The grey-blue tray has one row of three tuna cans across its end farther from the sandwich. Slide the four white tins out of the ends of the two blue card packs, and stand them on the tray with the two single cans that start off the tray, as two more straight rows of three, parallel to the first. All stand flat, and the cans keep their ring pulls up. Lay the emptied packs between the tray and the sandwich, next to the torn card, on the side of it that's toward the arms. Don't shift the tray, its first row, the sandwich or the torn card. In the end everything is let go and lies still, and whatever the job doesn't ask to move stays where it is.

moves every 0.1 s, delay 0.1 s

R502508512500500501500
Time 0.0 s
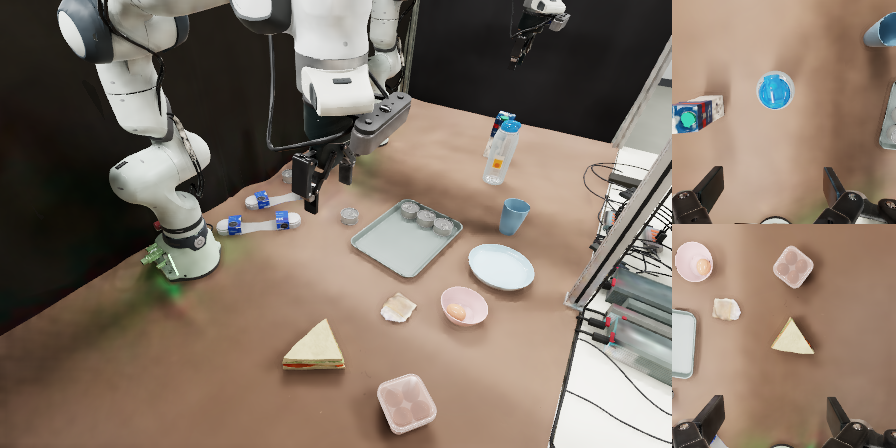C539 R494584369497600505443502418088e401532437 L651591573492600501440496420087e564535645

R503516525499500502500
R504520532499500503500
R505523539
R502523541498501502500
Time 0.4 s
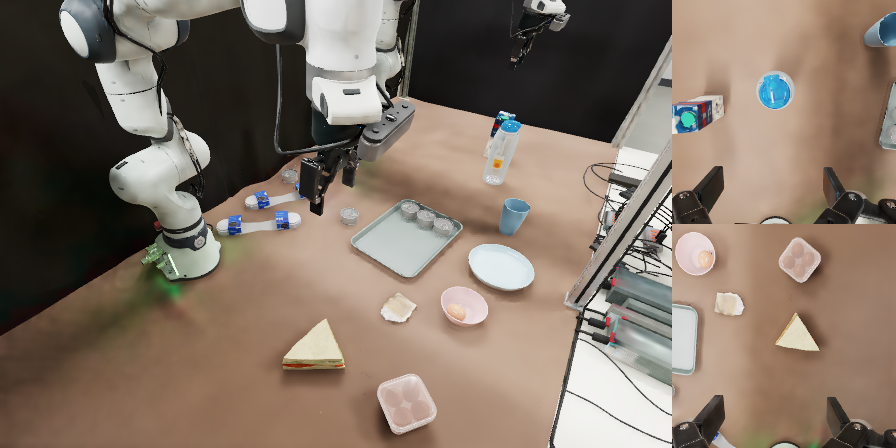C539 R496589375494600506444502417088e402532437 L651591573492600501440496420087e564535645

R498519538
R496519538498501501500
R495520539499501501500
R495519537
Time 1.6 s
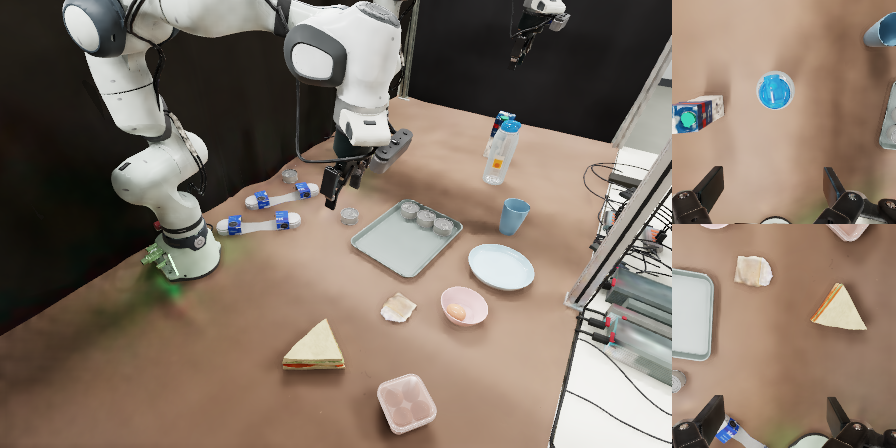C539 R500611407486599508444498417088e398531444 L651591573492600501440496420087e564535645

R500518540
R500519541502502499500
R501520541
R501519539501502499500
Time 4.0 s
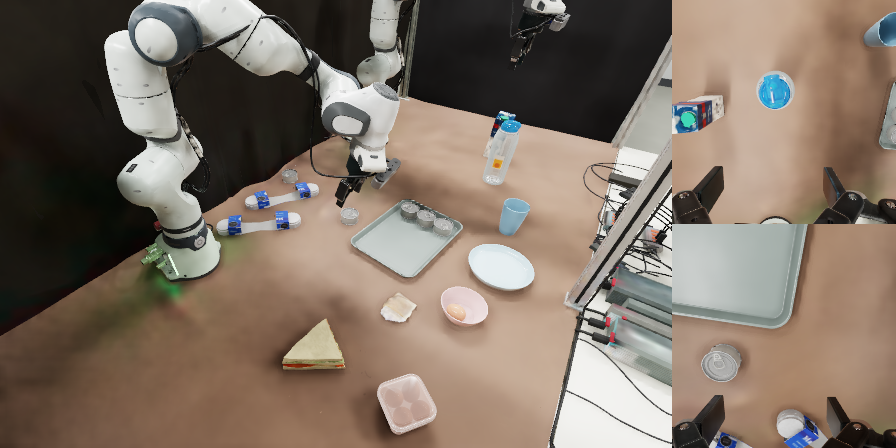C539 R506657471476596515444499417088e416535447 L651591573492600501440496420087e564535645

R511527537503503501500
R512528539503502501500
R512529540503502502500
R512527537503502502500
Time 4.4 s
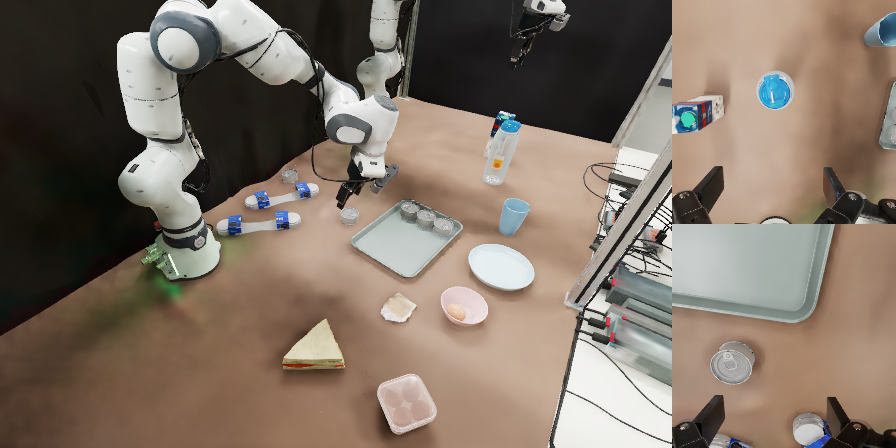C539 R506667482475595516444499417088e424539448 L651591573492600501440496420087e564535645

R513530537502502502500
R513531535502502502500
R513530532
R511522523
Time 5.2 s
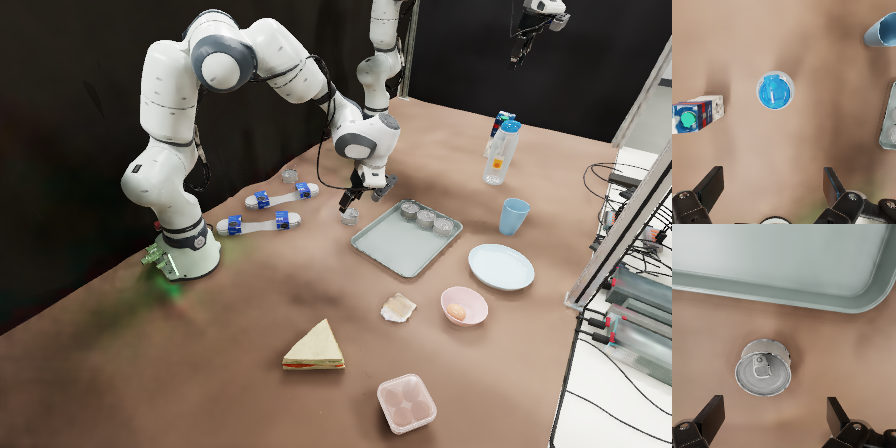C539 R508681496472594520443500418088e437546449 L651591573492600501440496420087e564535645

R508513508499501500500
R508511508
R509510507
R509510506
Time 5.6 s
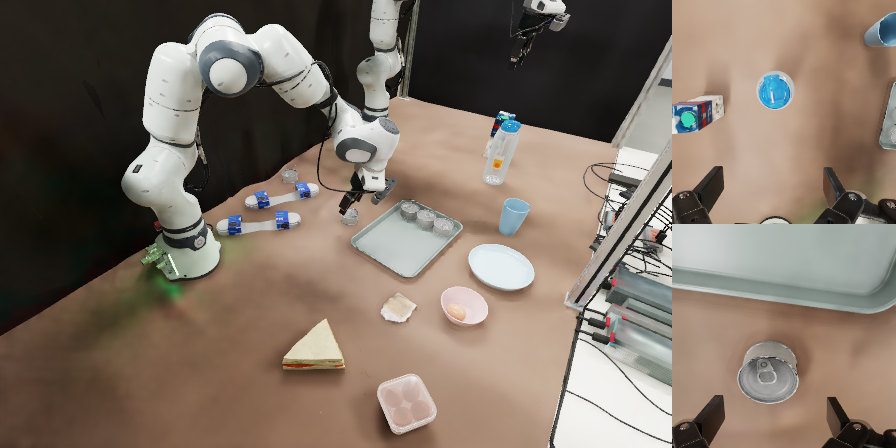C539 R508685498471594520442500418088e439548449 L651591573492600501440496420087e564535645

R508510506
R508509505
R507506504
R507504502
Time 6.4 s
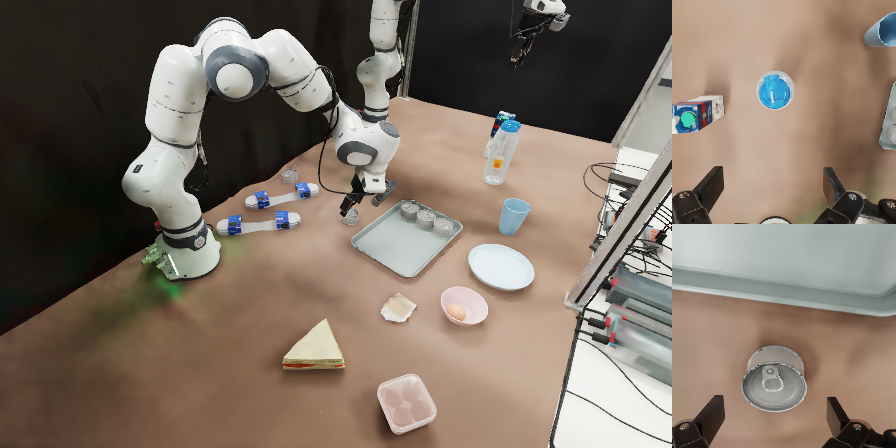C539 R509688499471594520442500418088e442550450 L651591573492600501440496420087e564535645

R504502501
R502502500
hold
hold
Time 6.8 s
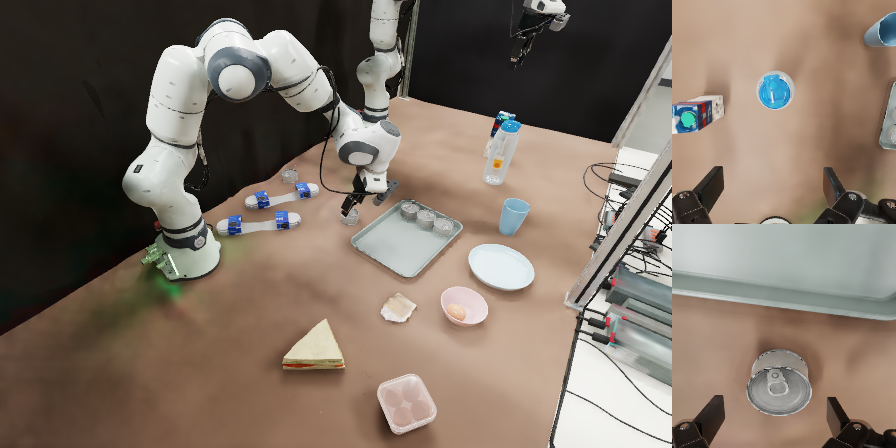C539 R511688500472594519442499419088e442551450 L651591573492600501440496420087e564535645

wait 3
R498503500
R497507500
R496511500
R496514500
R495515500
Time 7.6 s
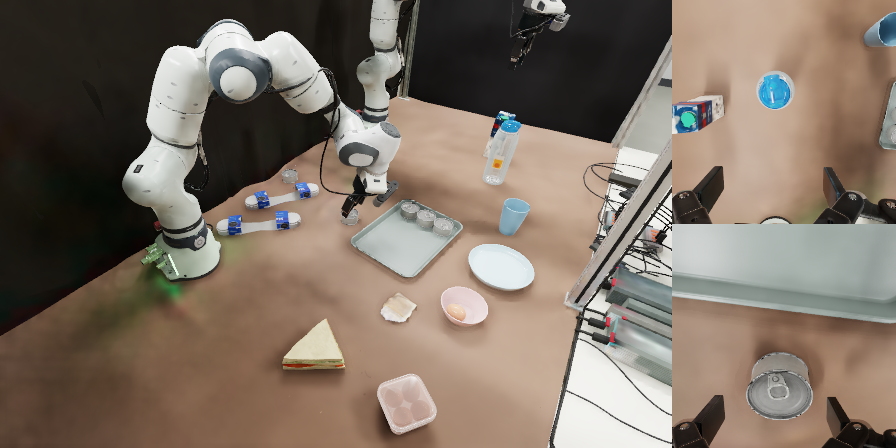C539 R511690500472594519442500419088e443552450 L651591573492600501440496420087e564535645

R495514500
R496509500
R496508499
R496508499
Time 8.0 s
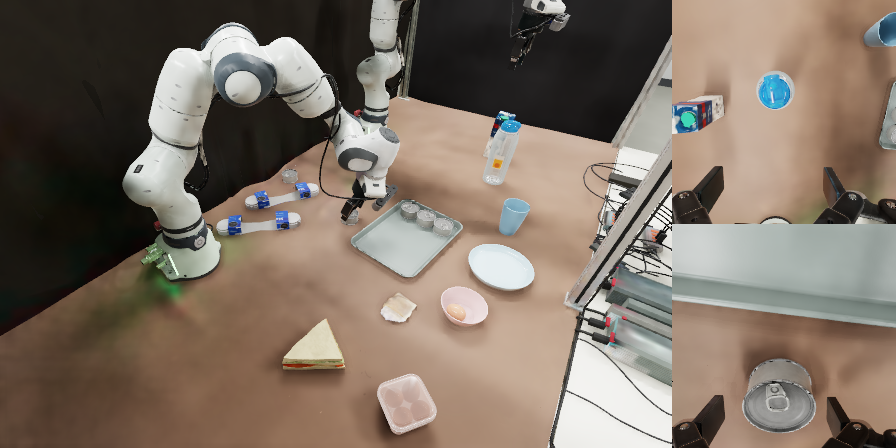C539 R510694500472594520442499419088e445553450 L651591573492600501440496420087e564535645

R496508499
R496509499
R496507499
R496505499
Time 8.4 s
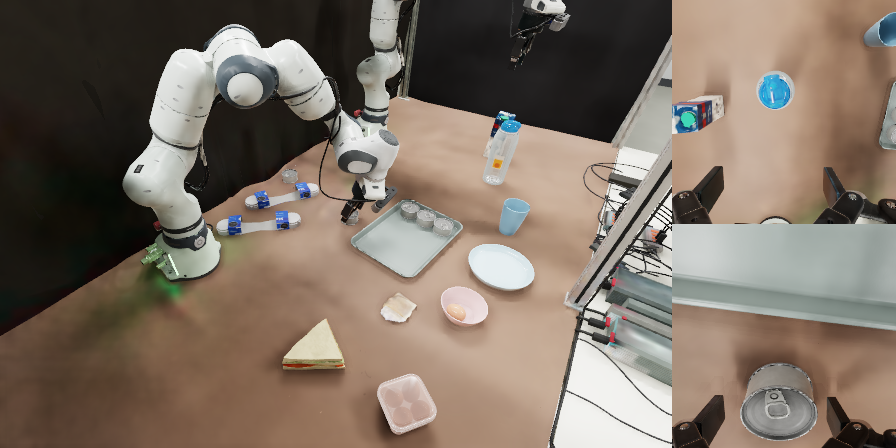C539 R510696500472594520442500419088e446554450 L651591573492600501440496420087e564535645

R497502499
R497501499
R497500499
R497500499
R497500499
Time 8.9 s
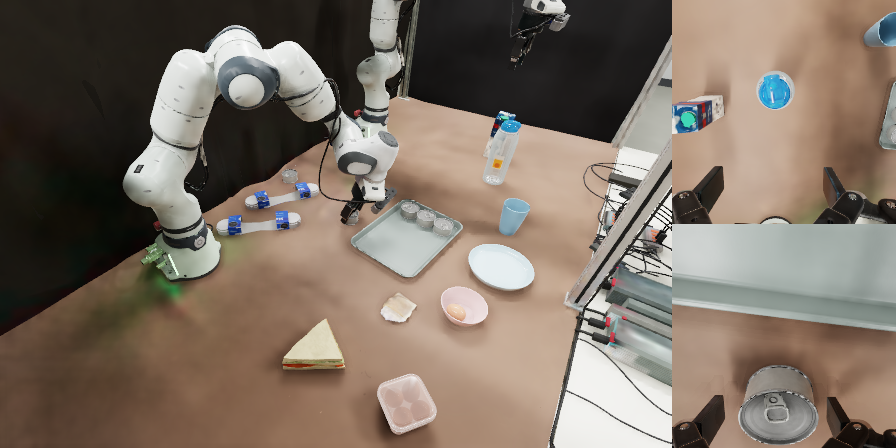C539 R510697500472594520442499419088e446555450 L651591573492600501440496420087e564535645

R498500499
R499499499
R499498499
R499498499
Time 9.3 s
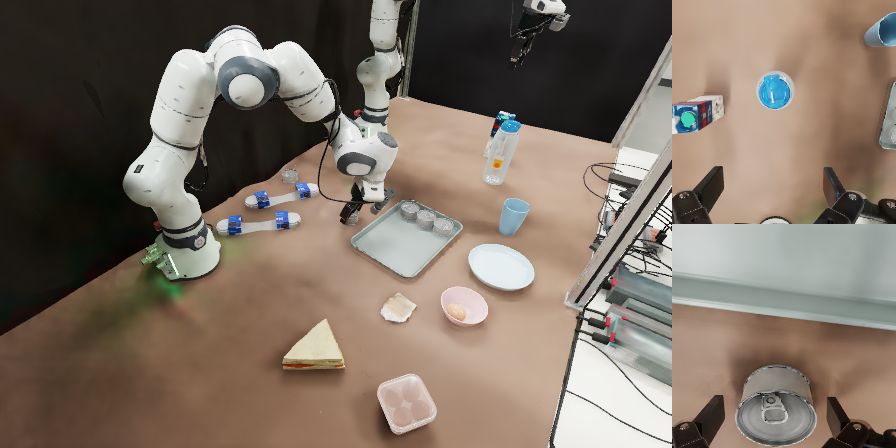C539 R509697500472594519442499419088e446554450 L651591573492600501440496420087e564535645

R500498499
R500498499
R500498499
R500498499
R500498499
R499498499
R499498499
R499498499
R499498499
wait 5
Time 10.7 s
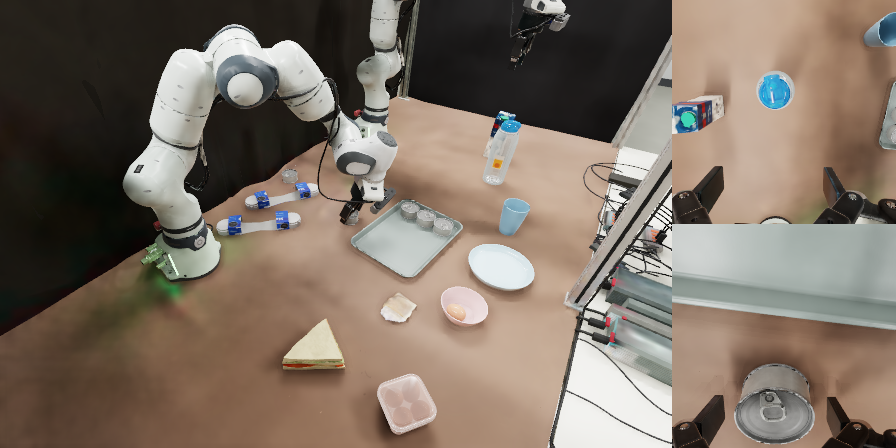C539 R509696500472594519442499419088e446554450 L651591573492600501440496420087e564535645

hold
hold
R501500501501500500460
R501500501501500500460
R501500501501500500460
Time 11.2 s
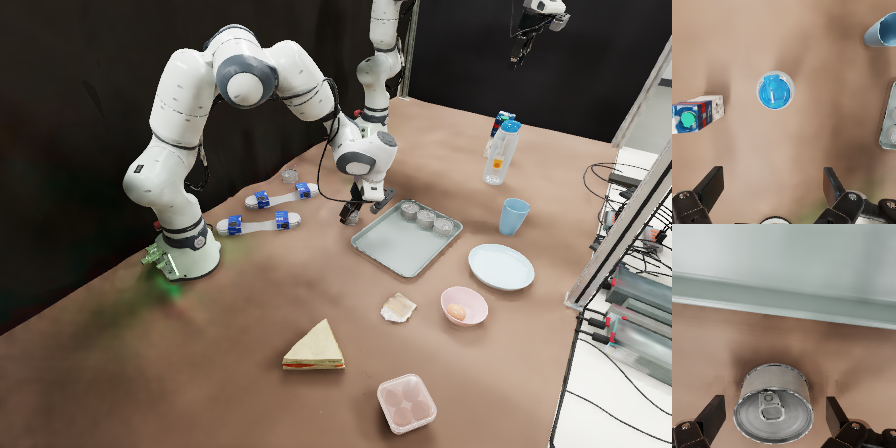C539 R509696500472594519442499419078e446554450 L651591573492600501440496420087e564535645

R501500501501500500460
R500501501501500500460
R500501501501500500460
R501501501501500500460
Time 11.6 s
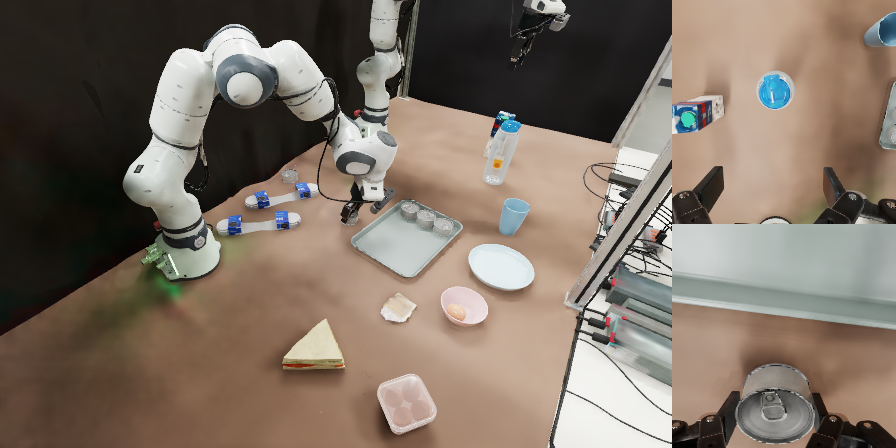C539 R509696500472594519442499419064e446554450 L651591573492600501440496420087e564535645

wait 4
R500499502 L487506498501505499500
R500498502 L473512496502510498500
R500497502 L467516496503512497500
R500496502 L460518498502514496500
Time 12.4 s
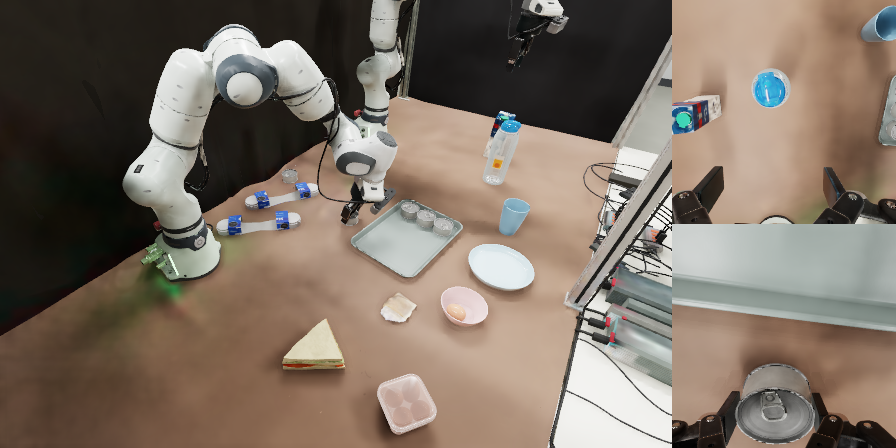C539 R509696500472594519442500419064e446554450 L648593571492600502437497422087e562534646

R500494502 L456518501501516496500
R500494502 L459515504500515496500
R500491502 L459516506500515496500
R500489502 L458517505500516496500
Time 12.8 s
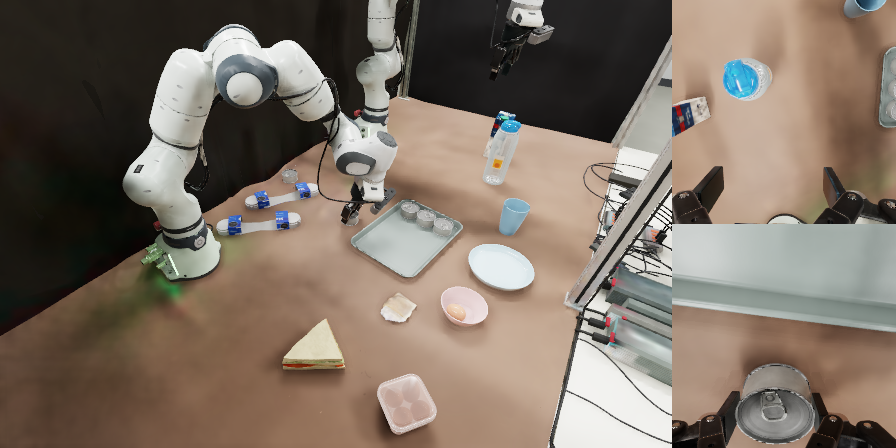C539 R509696499472594519442500419064e446554450 L636599568493600504427498431087e556533649

R500488502 L462517505500515496500
R499486502 L460518504499516497500
R498484502 L459519503499516497500
R497484502 L463517503499515497500
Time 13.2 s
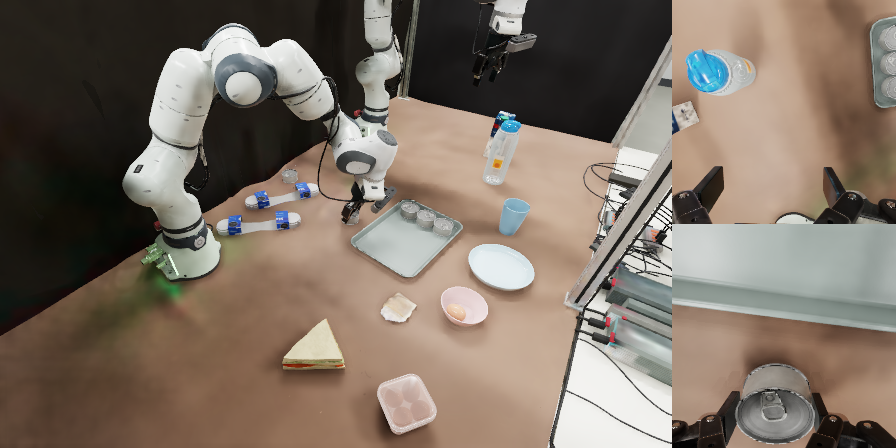C539 R510695500473594520442500419064e445553450 L625604567494600505418498442087e550532653

R496482501 L460517502499515497500
R495480501 L458517501498516497500
R495480501 L461516502498515498500
R495478500 L459516501498515498500
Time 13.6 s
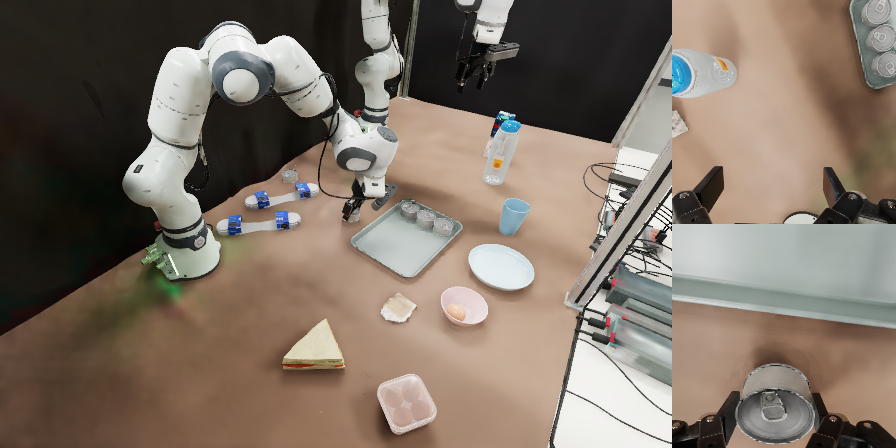C539 R511692500474594520442501419064e444552450 L613610565496600506411499454087e545532657

R495476500 L458517501498515498500
R495477499 L461515500497514499500
R499477496 L458516499497515499500
R502478492 L457517499497516500500
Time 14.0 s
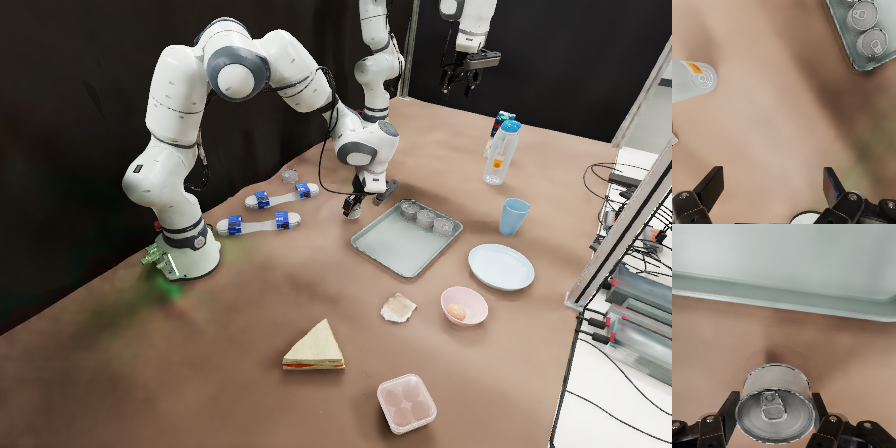C539 R511688500474594520442501419064e442550450 L602615564498600507406501467087e541532661

R504480491 L459516499497514500500
R508483488 L458516498497515500500
R511486487 L456517498496515500500
R512489488 L460515498496514500500
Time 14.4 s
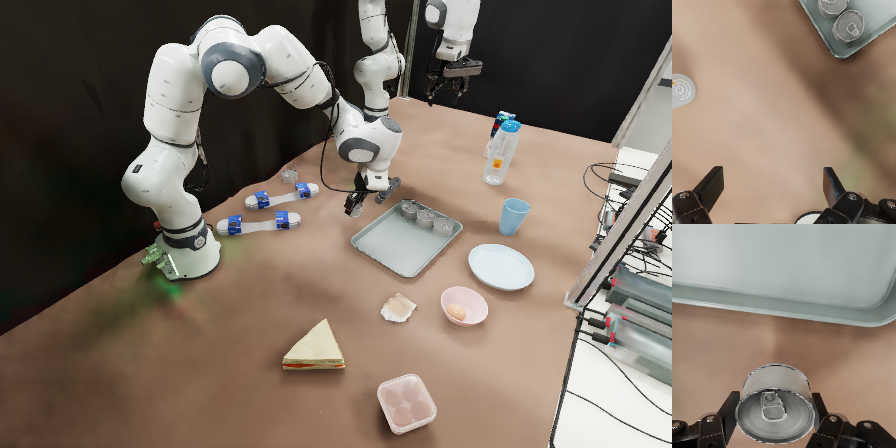C539 R512684497474594520442501419064e440549449 L591621562499600507402501481087e538532664

R513491486 L458516499496514500500
R515493485 L457517499497515501500
R514495487 L460515499497514501500
R516497486 L459516499497515501500
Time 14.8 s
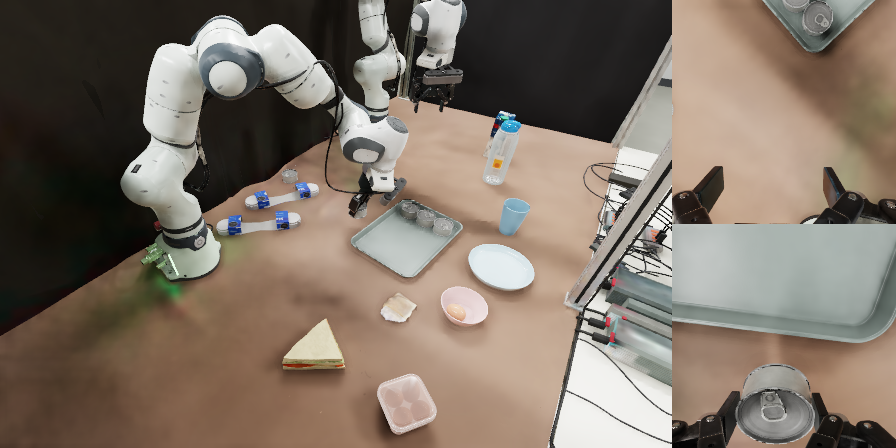C539 R516682492474594520441501419064e440549448 L579626560500600506400500495087e537533666

R517499486 L458517498497515501500
R517501487 L461515499497514500500
R518503486500499503490 L460516499497514500500
R519504485500499503490 L459517498497515501500
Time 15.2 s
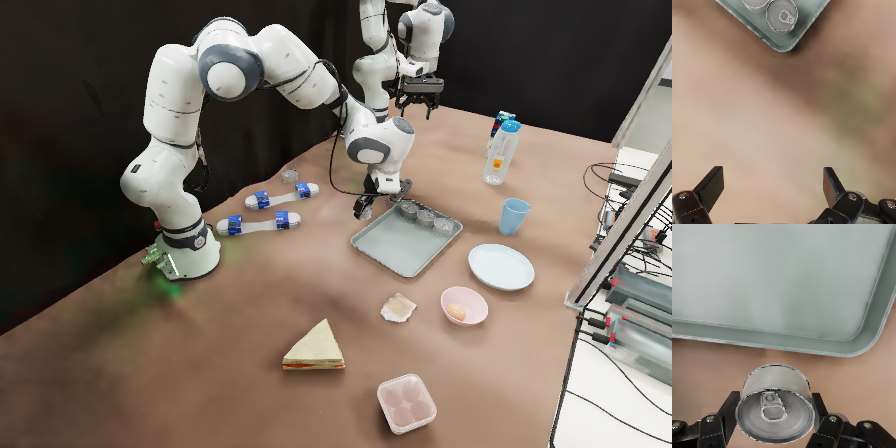C539 R519681488474594521441502419064e441549446 L567632559501600506400500508087e536533666

R519505486499499503490 L462515498497514501500
R520505485499499503490 L461517498497514501500
R520504484499498502490 L459518497497515501500
R519504484499498502490 L462518497497514502500
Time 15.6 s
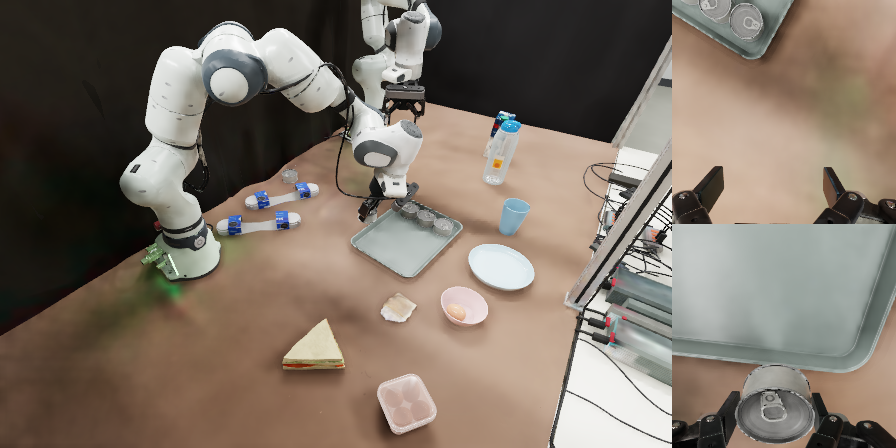C539 R524681484474594521441502420064e443551445 L556637557502600505402501522087e536533667

R519504483499498502490 L460519496498514502500
R519504482498498502490 L459521495498515502500
R518504483498498503490 L462521494499514502500
R519504483498498503490 L460523493499514502500
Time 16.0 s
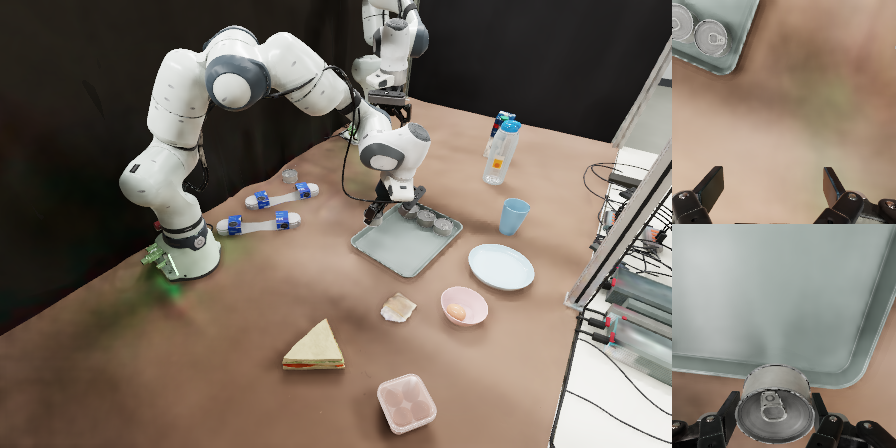C539 R528681479474594521441502419064e445553444 L545643556503600503406502535087e535533667

R520504482499498503490 L458524492499514503500
R519505483 L461523493499514503500
R520505482 L460524493500514503500
R520505481 L459524493500515503500
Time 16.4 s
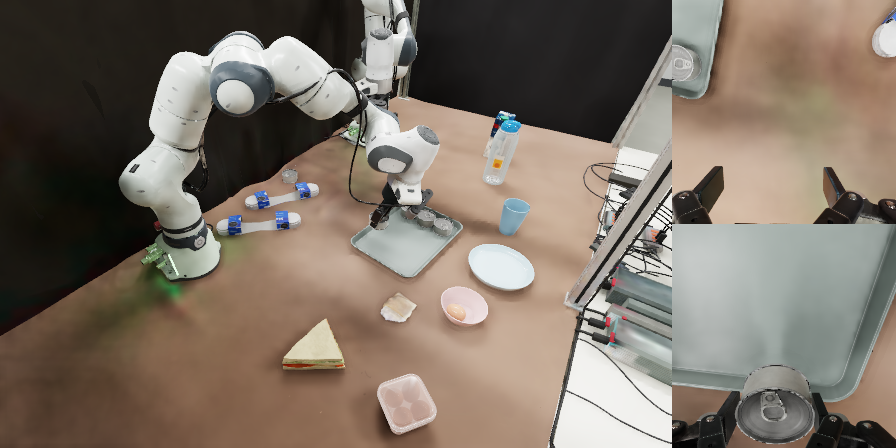C539 R532681475474594522441502419064e448556442 L534649555503600502412502547087e536532662

R518505483498499502490 L462522493500513502500
R519505482498499502490 L460523493499514502500
R519505481498499502490 L459523492499515502500
R518505482498498502490 L463521491499514501500
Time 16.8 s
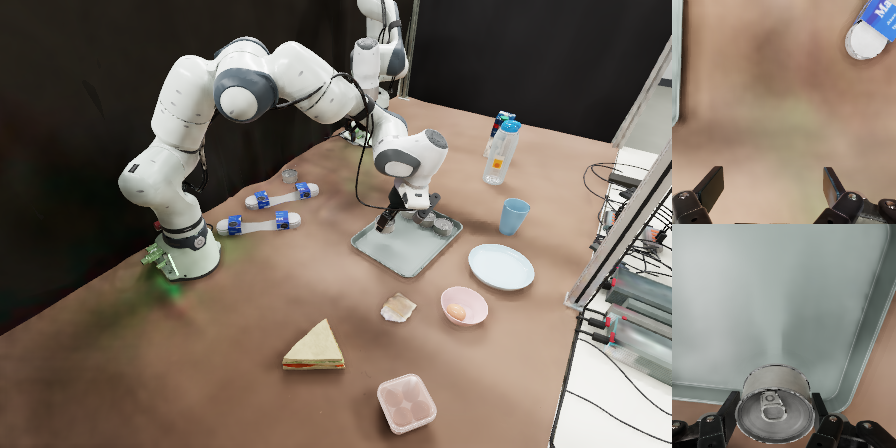C539 R537681470474594522441502420064e450558441 L522656553502600501419500558087e537532657

R519505481498498502490 L463522491500515501500
R519506481498498502490 L462523489500515500500
R518506482498498503490 L464521488500514501500
R519506482498499503490 L462523488500514501500
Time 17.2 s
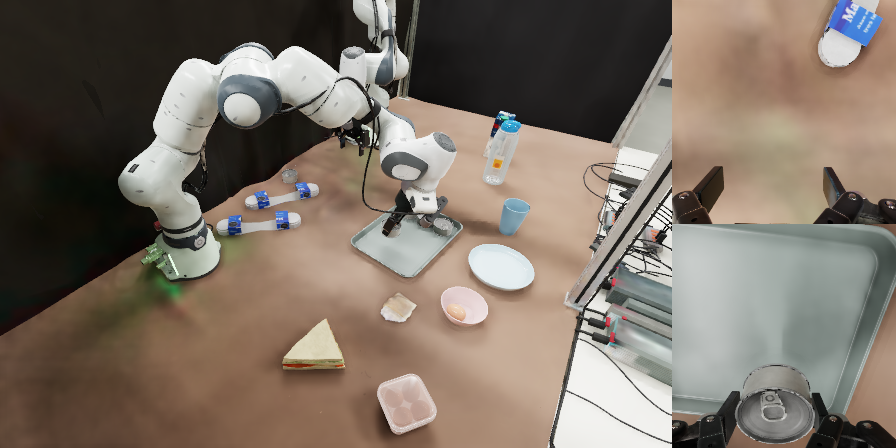C539 R541681466474594522441502419064e452561440 L511662552501600501427501569087e538533650

R520507481498499503490 L460525488500515501500
R519507482498499502490 L463523488500513501500
R519508481498498502490 L460525488500513501500
R519508480498498502490 L459526488500513501500
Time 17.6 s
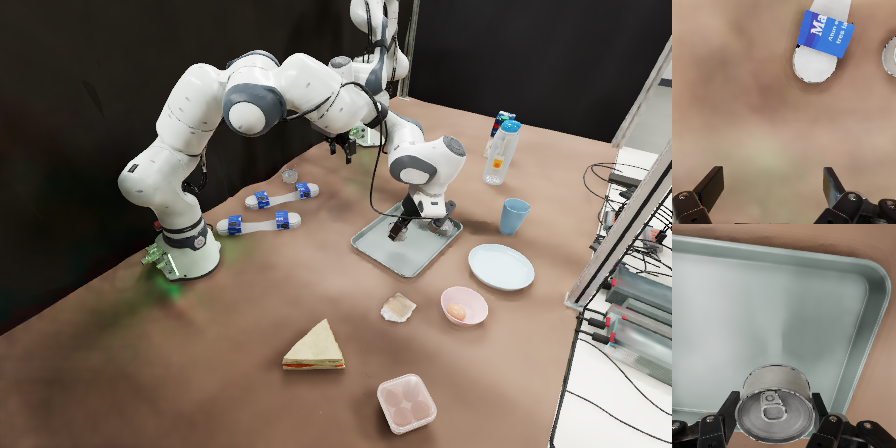C539 R545681461474594522441502420064e455564438 L501669551501600501438500579087e539534640

R517507482498498502490 L461524489500511501500
R518508481498499502490 L460527489500511501500
R518508481498499503490 L462528489500510501500
R517508482498498503490 L464527489500510501500
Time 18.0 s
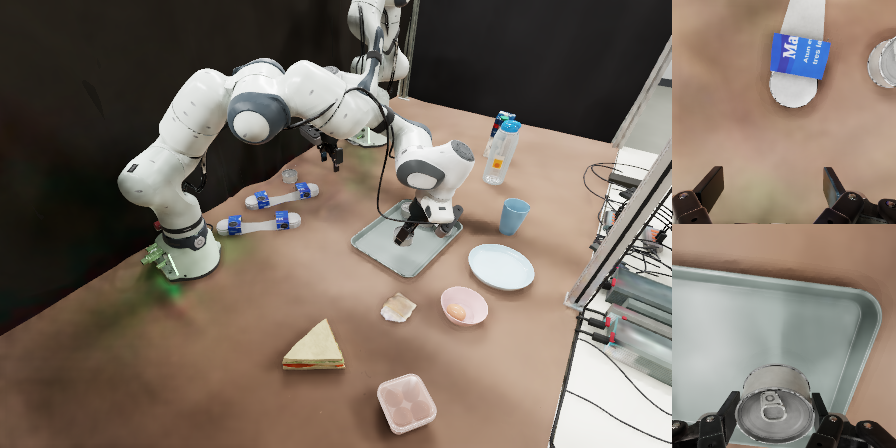C539 R550682457474594522441502419064e457568437 L491676549501600500449500586087e539537629

R513507486498498503490 L474520491500506501500
R512508488498498502490 L480519491499505500500
R510507489498499502490 L486517490499503500500
R509506489498499502490 L488516491499503500500
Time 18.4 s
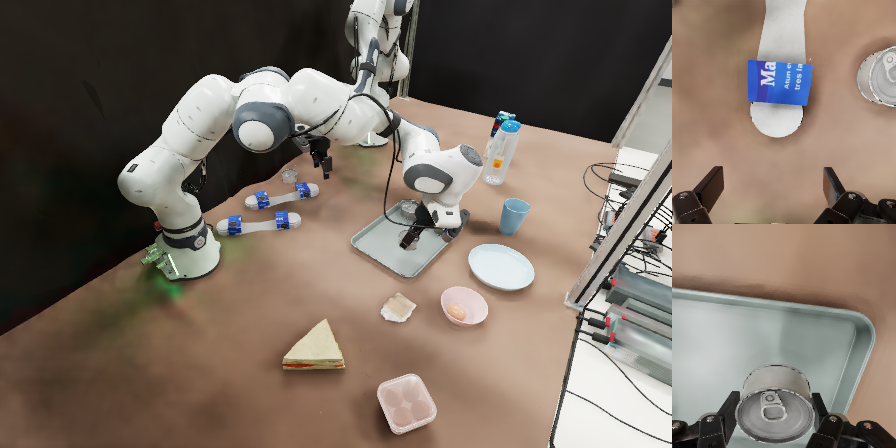C539 R553683454474594522441503419064e459572436 L483682548500600501456499590087e539542620

R508506489498499502490 L488515492
R507506490498498502490 L490513492498502500500
R507506491498498502490 L491512492
R506506491497498503490 L491511493498501499500
